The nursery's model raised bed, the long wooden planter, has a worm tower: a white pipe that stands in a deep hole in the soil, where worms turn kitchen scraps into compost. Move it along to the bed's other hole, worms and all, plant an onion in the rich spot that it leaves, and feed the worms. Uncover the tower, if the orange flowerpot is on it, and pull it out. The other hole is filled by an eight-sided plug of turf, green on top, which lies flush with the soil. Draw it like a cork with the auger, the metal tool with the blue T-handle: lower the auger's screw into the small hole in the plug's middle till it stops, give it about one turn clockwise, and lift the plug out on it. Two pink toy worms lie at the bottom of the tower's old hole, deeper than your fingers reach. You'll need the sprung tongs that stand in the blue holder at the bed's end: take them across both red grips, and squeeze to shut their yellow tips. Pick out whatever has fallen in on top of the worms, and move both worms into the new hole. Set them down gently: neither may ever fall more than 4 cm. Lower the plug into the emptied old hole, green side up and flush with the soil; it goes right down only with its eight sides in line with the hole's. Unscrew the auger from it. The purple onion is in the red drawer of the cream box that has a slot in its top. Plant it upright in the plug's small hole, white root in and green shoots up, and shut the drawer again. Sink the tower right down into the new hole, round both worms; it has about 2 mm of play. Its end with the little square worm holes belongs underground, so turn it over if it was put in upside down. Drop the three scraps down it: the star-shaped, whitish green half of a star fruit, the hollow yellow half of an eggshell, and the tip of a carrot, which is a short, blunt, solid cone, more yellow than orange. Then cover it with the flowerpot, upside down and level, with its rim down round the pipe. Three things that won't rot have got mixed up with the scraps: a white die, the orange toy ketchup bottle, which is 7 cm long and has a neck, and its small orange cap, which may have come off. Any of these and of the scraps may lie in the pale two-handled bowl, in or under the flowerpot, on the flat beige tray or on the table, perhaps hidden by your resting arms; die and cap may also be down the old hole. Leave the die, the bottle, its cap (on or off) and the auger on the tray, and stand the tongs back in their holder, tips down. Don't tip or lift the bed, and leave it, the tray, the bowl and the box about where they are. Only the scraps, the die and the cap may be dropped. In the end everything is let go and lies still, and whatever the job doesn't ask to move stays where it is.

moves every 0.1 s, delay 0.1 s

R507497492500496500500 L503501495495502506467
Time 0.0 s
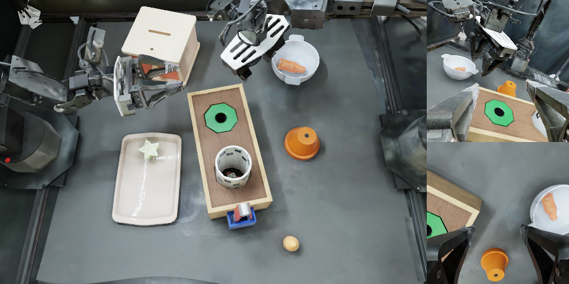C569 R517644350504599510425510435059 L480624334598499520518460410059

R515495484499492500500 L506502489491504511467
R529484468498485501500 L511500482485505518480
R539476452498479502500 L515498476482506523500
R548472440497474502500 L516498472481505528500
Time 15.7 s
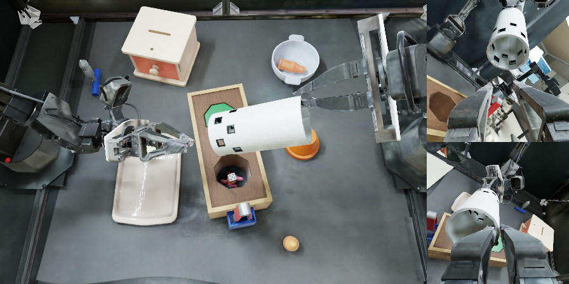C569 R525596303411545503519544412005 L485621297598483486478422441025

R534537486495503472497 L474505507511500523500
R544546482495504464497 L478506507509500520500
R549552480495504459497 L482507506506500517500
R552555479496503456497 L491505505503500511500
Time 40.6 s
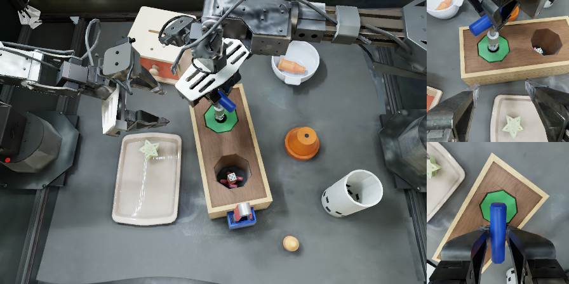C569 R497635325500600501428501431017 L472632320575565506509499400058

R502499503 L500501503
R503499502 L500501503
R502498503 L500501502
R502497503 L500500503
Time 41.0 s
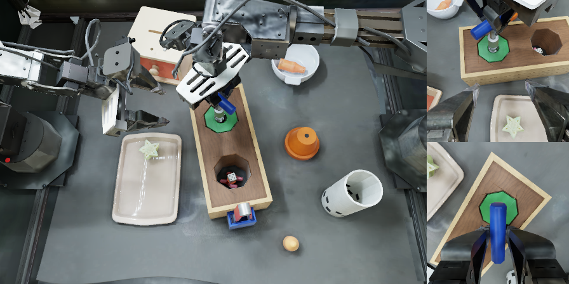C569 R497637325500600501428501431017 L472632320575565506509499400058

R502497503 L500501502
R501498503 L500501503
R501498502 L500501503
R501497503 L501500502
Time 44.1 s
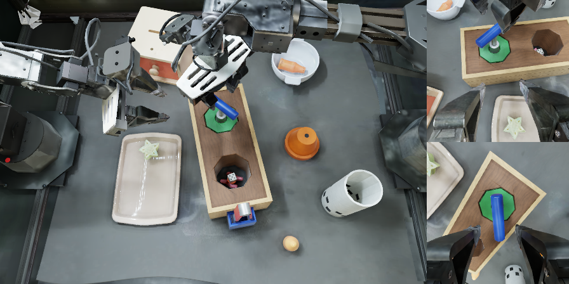C569 R498633325502600500428502430044 L472632321576565507509500400043

R543475483500483503500 L506502503487488506500
R558481474501477503500 L512501504479477510500
R567486468501473502500 L517500505473470512500
R574489465500470502500 L518501506472466513500
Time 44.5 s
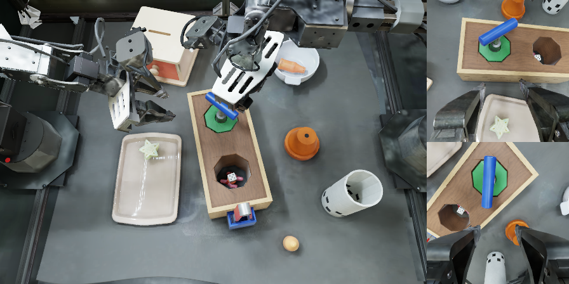C569 R513627319501600500445501416044 L475632321569572507528482406043

R577490465500469501500 L518500506473464513500
R574492467500470501500 L518499507474462514500
R570494469501472501500 L519499506476462514500
R554497477500479500500 L518499507478461514500
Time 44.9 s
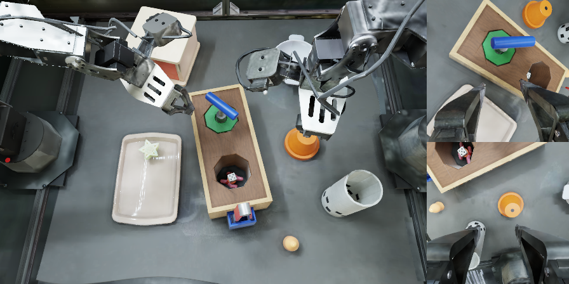C569 R539624307499600500480500402044 L482633322553585507569462438043

R538499484500485500500 L518498506479460514500
R521501493500493499500 L517499507481459514500
R510501497501497499500 L517498506483458514500
R504502498 L517497506485458515500
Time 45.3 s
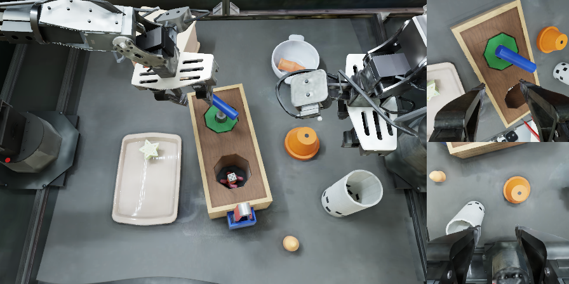C569 R550622301498600500496500400044 L489633323534594506594466492043

R503502498 L516497506487458515500
R503502498 L515497507489457516500
R503502499 L515496506491457516500
R503502499 L511495506494466513500
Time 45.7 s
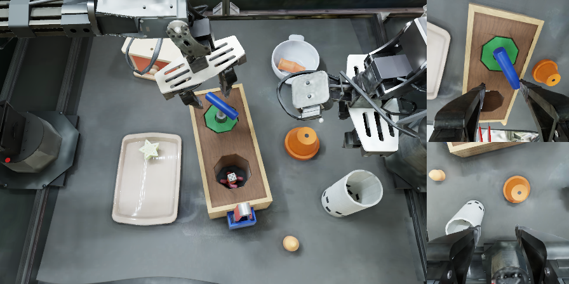C569 R551623301498600501497501400044 L495633324514599503587487547043

R503502499 L507497505496475511500
R503502499 L503496504498486506500
R502501499 L499495503499494502500
R503502499 L498495503
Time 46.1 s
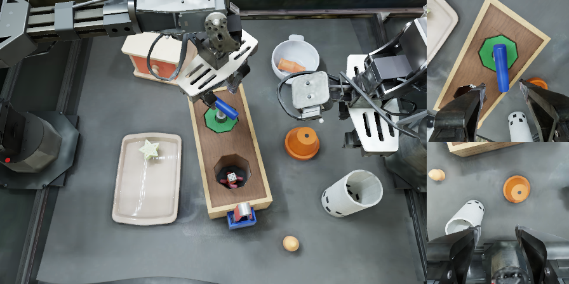C569 R551623301498600501497501400044 L499633325502600501572498569043

R502501499 L497495503
R503501499 L497495503
R503502499 L497495503
R502501499 L497495504
R502501499 L497495503
R502501499 L497496503
R502502499 L497495503
R502502499 L496496504
R502501499 L497495503
R503502499 L497495503
R503502499 L497503505500494501500
R502501498 L498511506500490502500
R502502499 L496522506500492503500
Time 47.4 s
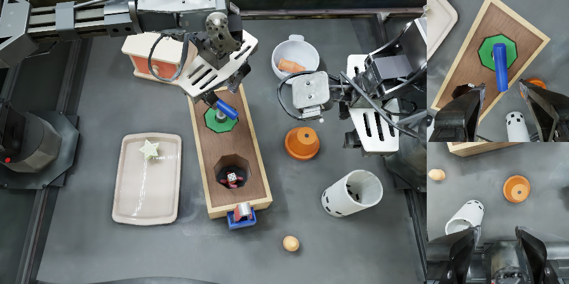C569 R551623301498600501497501400044 L499634325502600501570498572043

R502501499 L495529505500495502500
R502501499 L494528504500497502500
R502502499 L494525503
R502502499 L494515503
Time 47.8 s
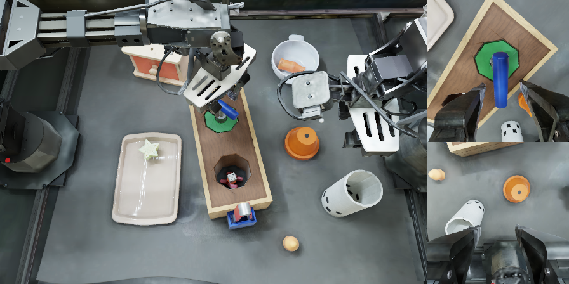C569 R551623301498600501497501400044 L500643325502600501566498575043

R503501499 L494505503
R502502499 L494500503
R502502499 L494499503
R502502499 L494499503
R502502499 L494500503
R502501499 L494499502
R502502499 L494500502
R502502499 L494500503
R502502499 L495499503
R502501499 L494500503
R502501499 L495499502
R502501499 L496499503
R501501499 L496498503
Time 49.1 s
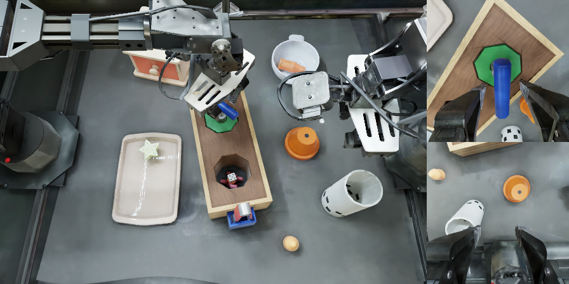C569 R551623301498600501497501400044 L499646325501600501566499575043

L496498502
R502501499 L496498503
L496498502
R502501499 L496498502
L497498502
R502501500 L498497501
L499497500
L500497500
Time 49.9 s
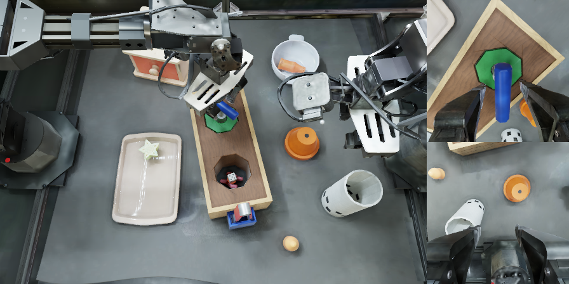C569 R551623301499600501497501400044 L498646326499600501565500576043

L500496500
L500498501
L501497500
L501497500
L500497501
L501497501
L501497500
L501497500500500499460
L501497500500500499460
L501497500500500499472
L501498500500500499483
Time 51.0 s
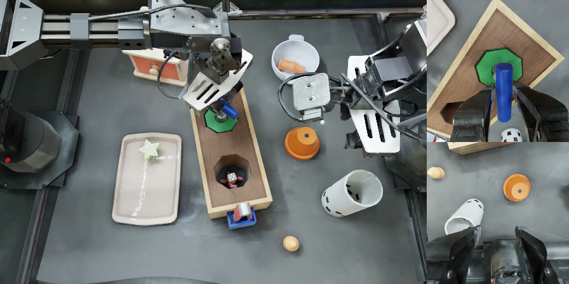C569 R551623301499600501497501400044 L498646326499600501565500576018

L501498500500500499483
L500498501500500499483
hold
L500498500
L500497501
hold
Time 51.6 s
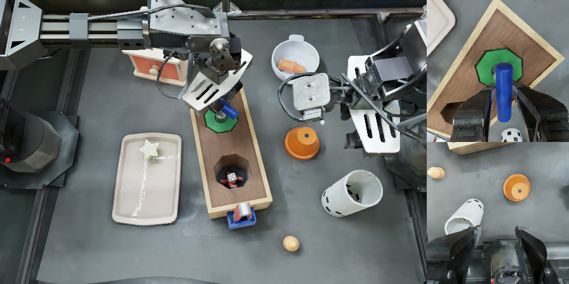C569 R551623301499600501497501400044 L498646326500600501565500576018

L501498500
L501498500
L501498501499511499490
L501499502499521498490
L501501502499537497490
L501502502498549497490
L501503502498555497490
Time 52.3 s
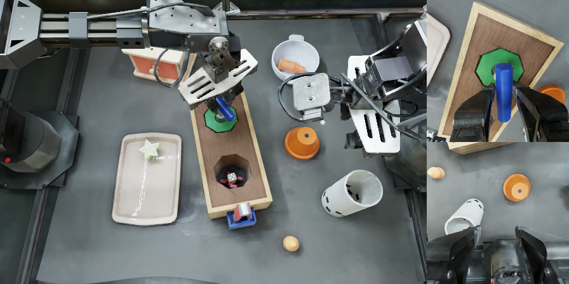C569 R551623301499600501497501400044 L498646326501600500587499549018

L501505502498556498490
L503505501498556498490
L503505502498556499490
L504506502499555500490
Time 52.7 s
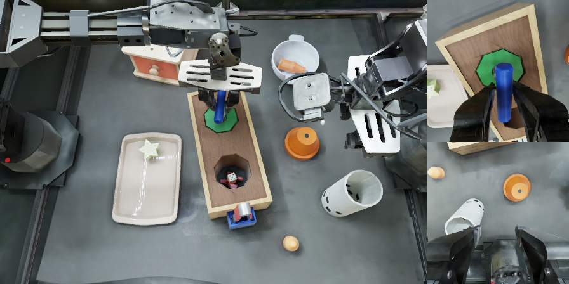C569 R551623301499600501497501400044 L498646326502600497598497479018

L505505501500556500490
L505505500501556500490
L504506500501556500490
L504505501501556500490
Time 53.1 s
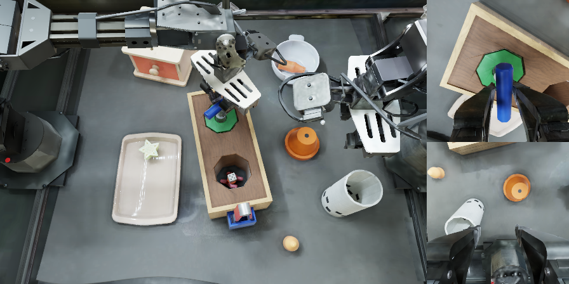C569 R551623301499600501497501400044 L498647326499600496559497419018

L504505500501557500490
L504505499501557500490
L504505500501557500490
L504505500501556500490
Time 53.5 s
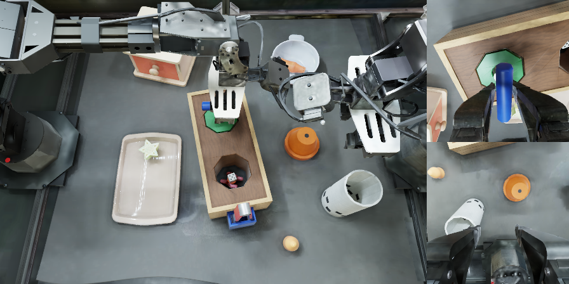C569 R551623301499600501497501400044 L499647325497600498490498401018

L503505499501557500490
L502505499501557499490
L502505499500556499490
L501506499501557499490
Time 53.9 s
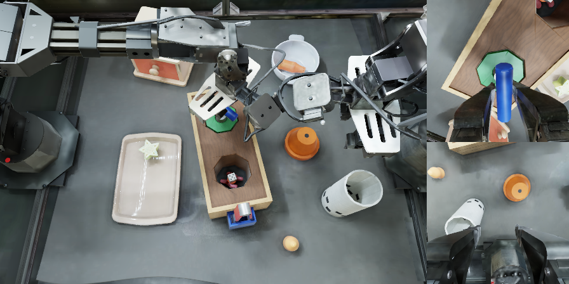C569 R551623301499600501497501400044 L499647325497600501426499433018

L501505499501557499490
L501504499500557499490
L500505500500557500490
L500505499500557499490
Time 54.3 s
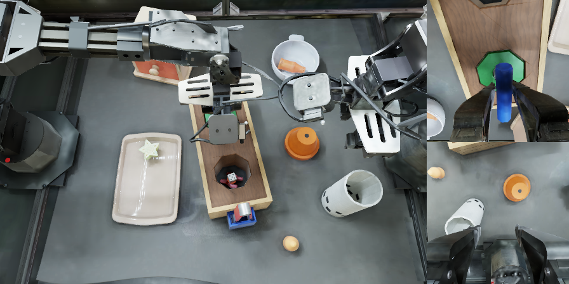C569 R551623301499600501497501400044 L498647325500600504400500501018

L500505500500556499490
L499505501500556500490
L499505502500556500490
L499505503500545500490
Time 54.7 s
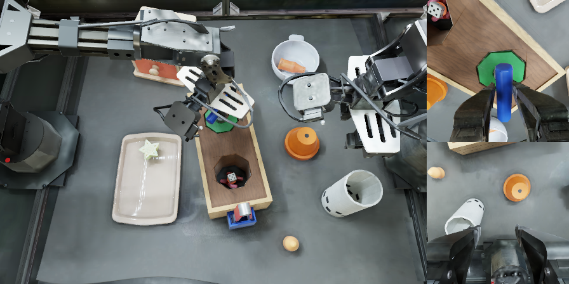C569 R551623301499600501497501400044 L498648325503600504427499568018

L499505502500534500490
L500505502500518500490
L500505502499507501490
L500504502
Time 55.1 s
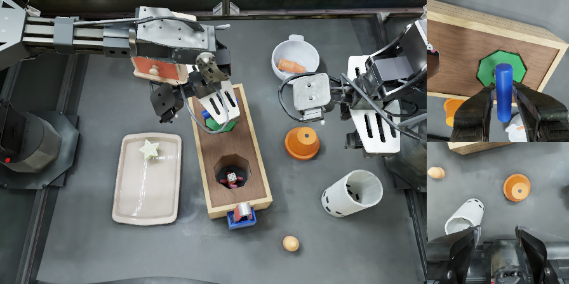C569 R551623301499600501497501400044 L497648325505600503457499590018

L500504502
L501504502
L501504502
L500504501
L501504502
L501504501
L501504502
L501504501
L501504501
L500505502
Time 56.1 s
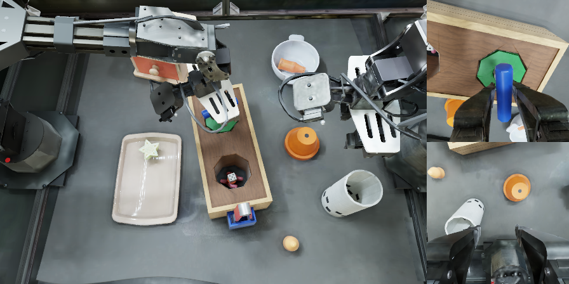C569 R551623301499600501497501400044 L497648325505600503458499591018

L500505501
L500505501
L500504501
L500493502
L501481502
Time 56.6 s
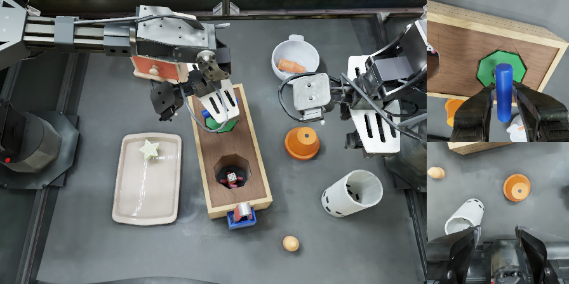C569 R551623301499600501497501400044 L497648325505600503459499591018

L501468501
L501458501
L501453501
L502448500501501497490
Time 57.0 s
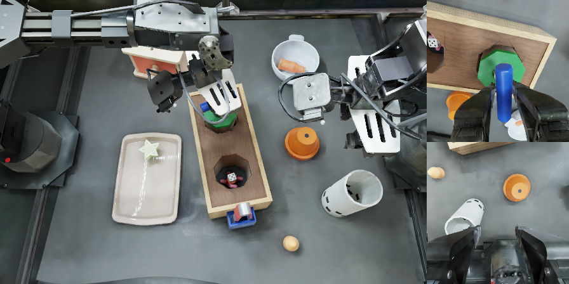C569 R551623301499600501497501400044 L497640325501600502458498591018

L502446500501501496490
L501445499500500496490
L488444498500500496490
L475446499500499497490
